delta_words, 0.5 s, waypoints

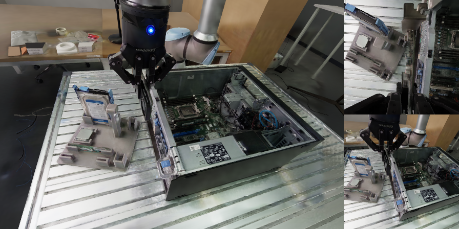R -42 228 288, -5 100 1, 94 4 35, 16. Camera 493, 8 72 69, 99 -11 0

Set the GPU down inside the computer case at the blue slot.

R right 87 down 4 away 13 tipaway 3 ccw 38 tipright 3 close 16
